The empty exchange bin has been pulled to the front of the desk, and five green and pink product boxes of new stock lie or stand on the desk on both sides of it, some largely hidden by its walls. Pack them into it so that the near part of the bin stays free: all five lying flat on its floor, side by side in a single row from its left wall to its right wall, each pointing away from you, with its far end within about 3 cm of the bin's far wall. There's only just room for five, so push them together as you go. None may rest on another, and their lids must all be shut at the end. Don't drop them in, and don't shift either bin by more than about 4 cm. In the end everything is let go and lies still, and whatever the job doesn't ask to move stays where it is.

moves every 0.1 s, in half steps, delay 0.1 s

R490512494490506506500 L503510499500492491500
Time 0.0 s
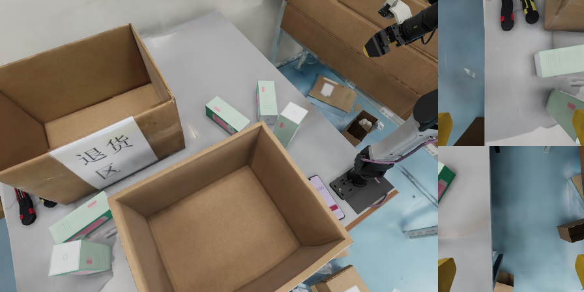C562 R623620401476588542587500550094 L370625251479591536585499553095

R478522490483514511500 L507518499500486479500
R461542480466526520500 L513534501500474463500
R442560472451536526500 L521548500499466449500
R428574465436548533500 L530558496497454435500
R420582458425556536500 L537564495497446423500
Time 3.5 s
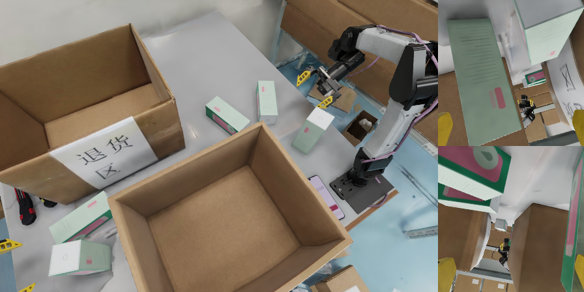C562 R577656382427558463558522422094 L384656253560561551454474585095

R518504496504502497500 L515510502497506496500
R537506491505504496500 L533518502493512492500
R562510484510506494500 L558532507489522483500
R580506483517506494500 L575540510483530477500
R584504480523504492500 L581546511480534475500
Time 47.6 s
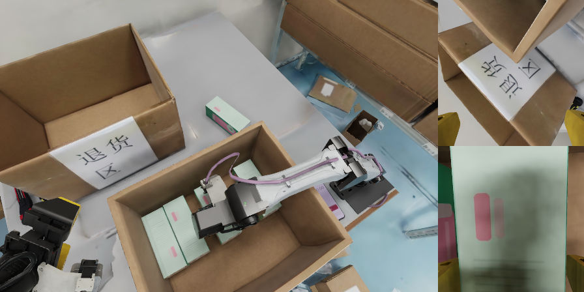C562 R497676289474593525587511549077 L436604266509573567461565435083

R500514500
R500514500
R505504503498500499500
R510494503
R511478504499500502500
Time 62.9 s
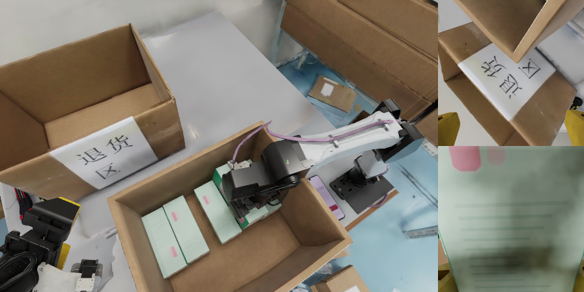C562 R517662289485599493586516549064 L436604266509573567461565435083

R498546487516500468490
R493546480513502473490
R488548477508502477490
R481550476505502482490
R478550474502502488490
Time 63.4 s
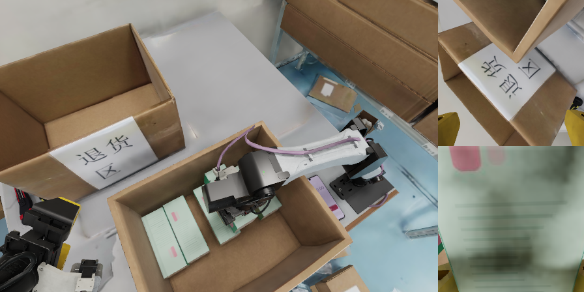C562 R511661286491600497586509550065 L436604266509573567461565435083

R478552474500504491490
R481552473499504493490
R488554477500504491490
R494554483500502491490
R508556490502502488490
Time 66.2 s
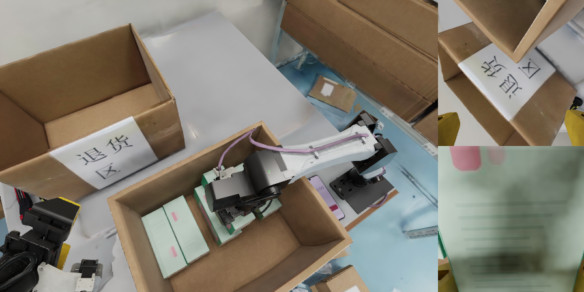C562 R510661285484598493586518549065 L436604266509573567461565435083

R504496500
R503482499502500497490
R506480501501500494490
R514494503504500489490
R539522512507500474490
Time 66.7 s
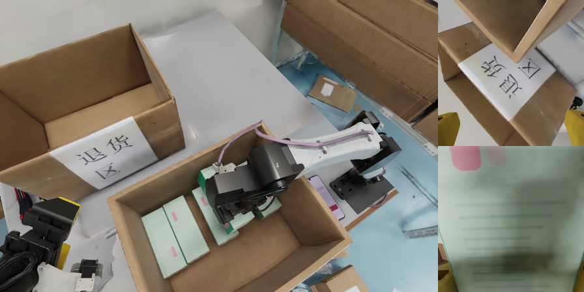C562 R508653284478597492584523548065 L436604266509573567461565435083

R557538518512500466490
R564544522511500463490
R562542521512500466490
R546538516511502472490
R534534512508500477490
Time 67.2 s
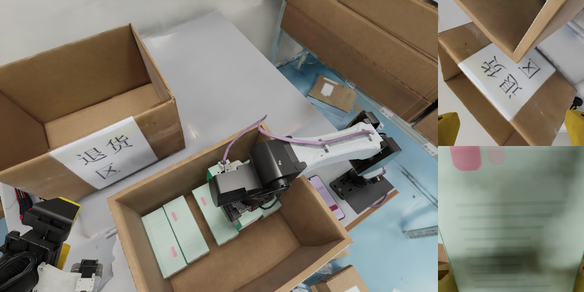C562 R515654286489599495586512549065 L436604266509573567461565435083

R525528509507502483490
R519528506506502485490
R518528505505500487490
R517528507505502487490
R515526506505502487490
R510518503503500490490
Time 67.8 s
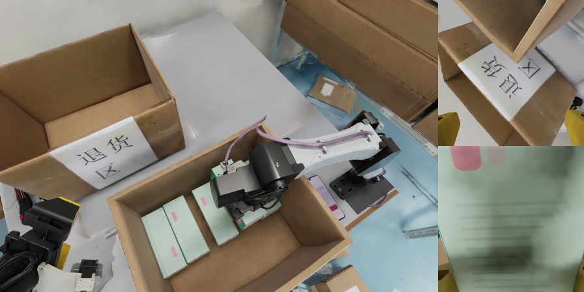C562 R517656287493600497587508549065 L436604266509573567461565435083

R506514501501500494490
R502510501
R502504501
hold
hold
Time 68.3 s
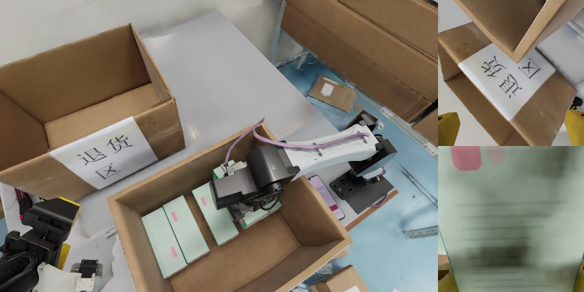C562 R518658288497600498587504550065 L436604266509573567461565435083

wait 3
R499498497
R499498497
R499496497
R498496499
R498496499
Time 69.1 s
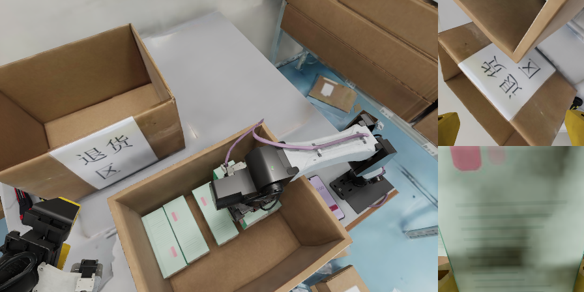C562 R518658288497600498587503550065 L436604266509573567461565435083

R499510497500500500490
R497526496
R497542496502500497490
R497546498
R492538498502502501490
R492536498
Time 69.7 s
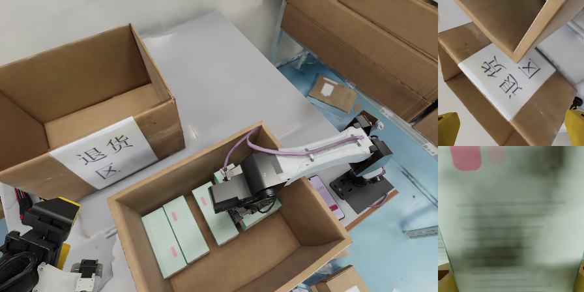C562 R519666288500600499587500550065 L436604266509573567461565435083

R478514490
R468506484499502506490
R454498476498502508490
R449498469498502508490
R453498469496500507490
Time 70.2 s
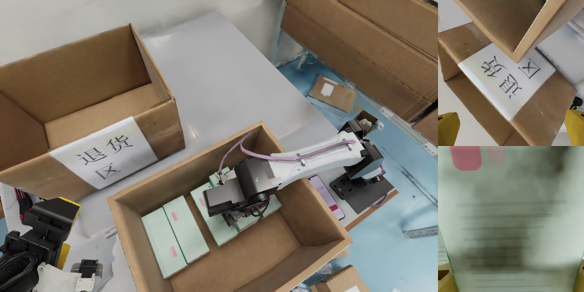C562 R514668286498600499587502549065 L436604266509573567461565435083

R457498469496500507490
R471498475497500505490
R474498476496500507490
R476500477495498509490
R476500477495498509490
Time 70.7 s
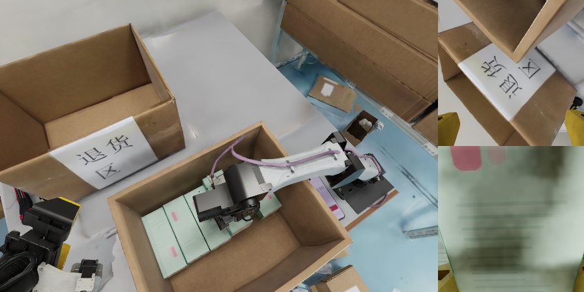C562 R510668284498600499588502548064 L436604266509573567461565435083

R484500484495498509490
R494500490496498507490
R510502499498498503490
R527488508501498503490
R531478510
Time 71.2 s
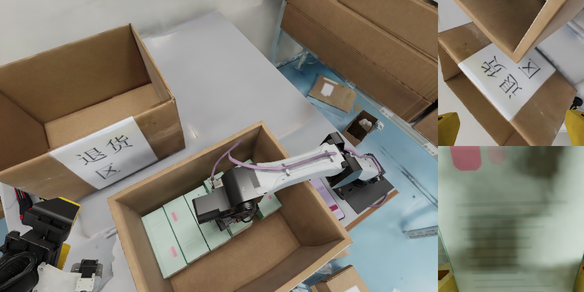C562 R511673285502600500588499548065 L436604266509573567461565435083

R527478513500498504490
R509494505498498508490
R496514500500498509490
R492522498499498506490
R489514499498498508490
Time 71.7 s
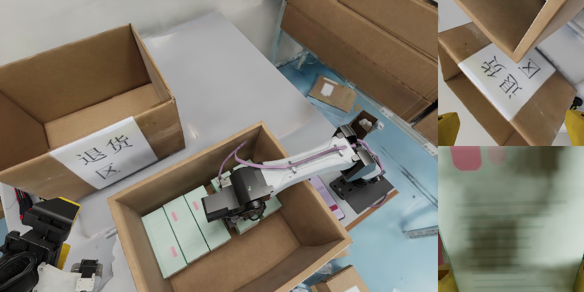C562 R515676286503600500588498548065 L436604266509573567461565435083

R497504501
hold
hold
R503500502
R503500502
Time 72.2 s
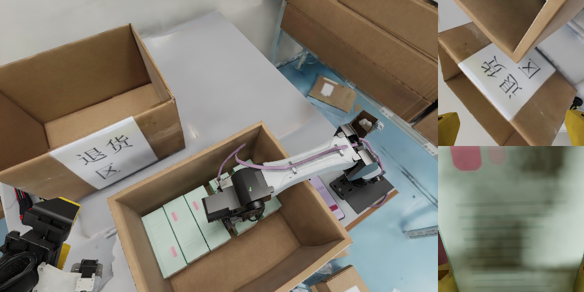C562 R514677286499600499587501549065 L436604266509573567461565435083

R503500502
R503500502
R503500502
R503500502
R503500502
R503500502
R503500502
R503500502
R503500502
R503500502
R503500502
hold
R503500502
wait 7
R503500502503500499514
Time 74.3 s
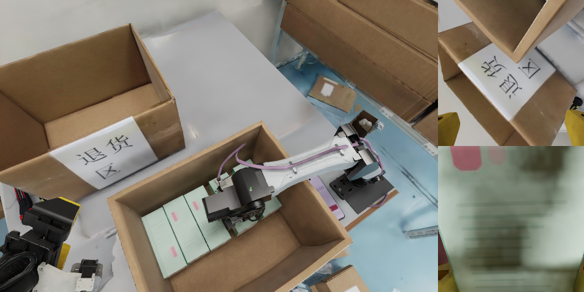C562 R514677286499600499587502549065 L436604266509573567461565435083

R503500502501500498510
R503500502501500498508
R503512502
R501512498
R501512498
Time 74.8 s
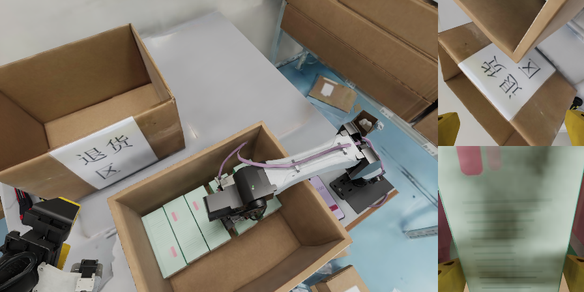C562 R515675286498600499587502549074 L436604266509573567461565435083

R501512498
R503498499500502500500
R506486501499502502500
R506468501499502506500
R503450502496502511500
R500432500496502516500
R493416496493502521500
R484386491491504532500
R476360489491504541500
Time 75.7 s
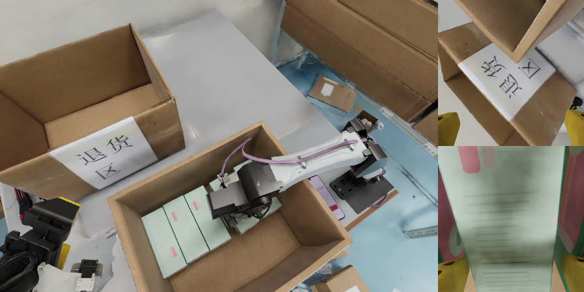C562 R517671287497600499587503549073 L436604266509573567461565435083

R471322491488508555500
R470296492487510564500
R481282505486514566500
R485278519485516567500
R505292540483518564500
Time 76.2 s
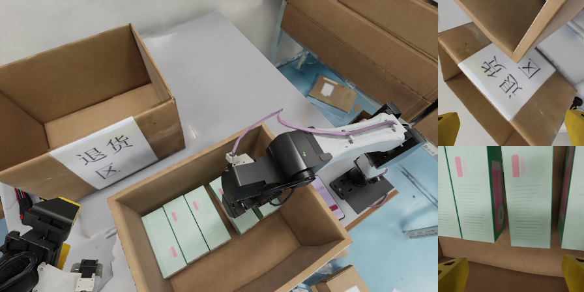C562 R515642288472596496584527546073 L436604266509573567461565435083

R521302557483520559500
R546330578484522553500
R559352592485524547500
R576390595488524539500
R577414588488522534500
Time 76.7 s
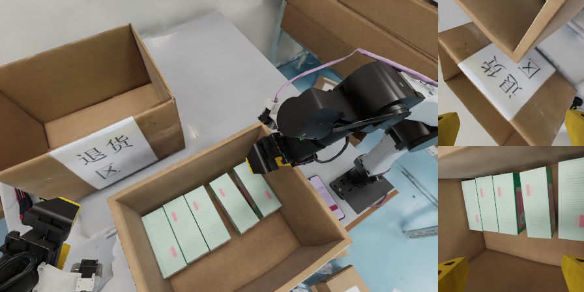C562 R526614302448586496580549535073 L436604266509573567461565435083

R567440574490518531500
R553446561489514533500
R531450543490508534500
R519450531493504533500
R499452511494498531500
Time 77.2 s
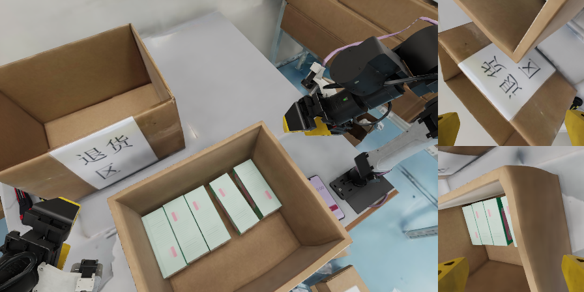C562 R544610319444583503581555522073 L436604266509573567461565435083

R483454497493496528500
R475456491494494527500
R473458492495494525500
R473458492495496525500
R473458494495496525500
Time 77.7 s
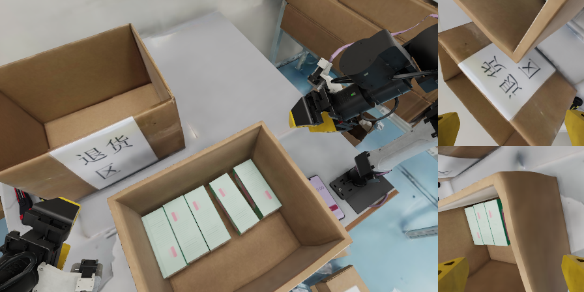C562 R546609320442581502580557521073 L436604266509573567461565435083

R476460494496496523500
R481464496498498520500
R486472497498498515500
R491480500500500512500
R494486499501500507500
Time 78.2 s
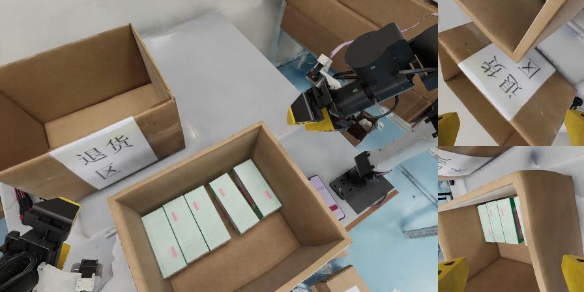C562 R543605319435576500574563521073 L436604266509573567461565435083

R497492501
hold
hold
hold
hold
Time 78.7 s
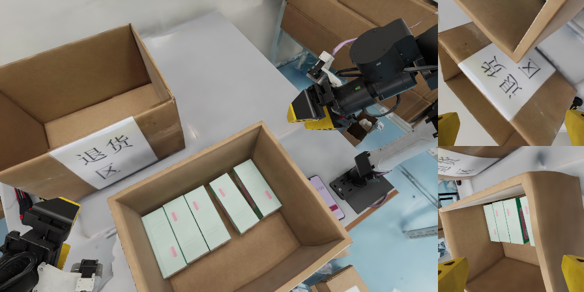C562 R542603319433574500572566521073 L436604266509573567461565435083

hold
hold
hold
hold
hold
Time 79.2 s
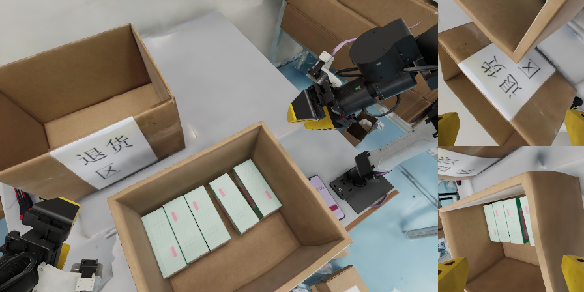C562 R542603319433574500572566521073 L436604266509573567461565435083

hold
hold
hold
hold
hold
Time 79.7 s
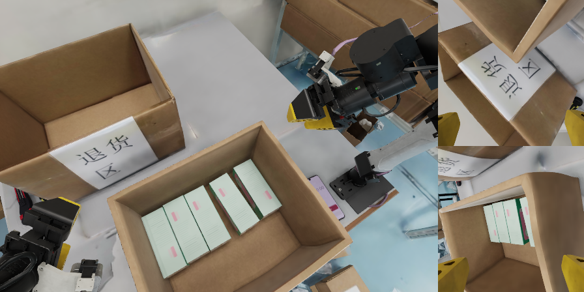C562 R542603320433574500572566521073 L436604266509573567461565435083

done
